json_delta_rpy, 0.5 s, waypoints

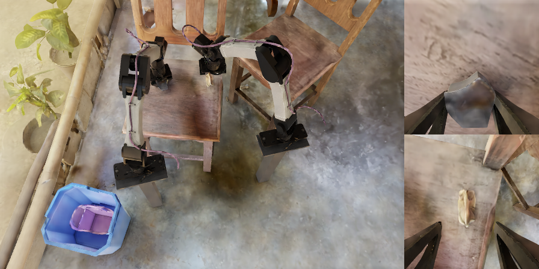R 367 -86 86, 34 -5 -94, -14 -99 0, 64. L 401 149 22, 4 -1 -100, 14 -99 2, 49. Camera -469 160 1166, 44 -11 -89, -23 -97 0

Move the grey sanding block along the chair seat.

{"right": {"position": {"x": 0.1, "y": -0.1, "z": 0.1}, "rotation": {"roll": 0.0, "pitch": -0.1, "yaw": 0.0}, "grip": 0.70}, "left": {"position": {"x": -5.8, "y": 1.7, "z": -8.3}, "rotation": {"roll": 0.6, "pitch": 1.3, "yaw": 1.0}, "grip": 0.07}}
